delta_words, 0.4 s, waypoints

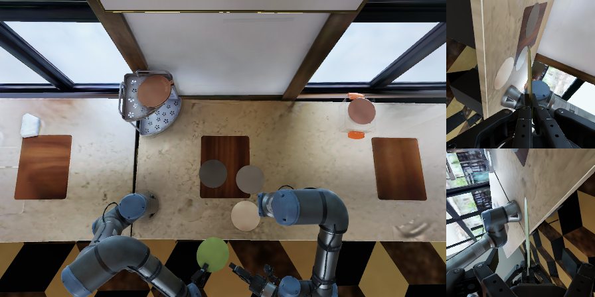R 60 1298 -276, -80 40 44, 21 88 -42, 88. L -59 1327 -280, 49 28 82, -20 -88 42, 3. Camera 1485, 2 98 21, 100 -2 0

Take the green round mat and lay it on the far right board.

R left 11 down 6 away 7 tipaway 0 close 18 L right 0 tipaway 0 close 3
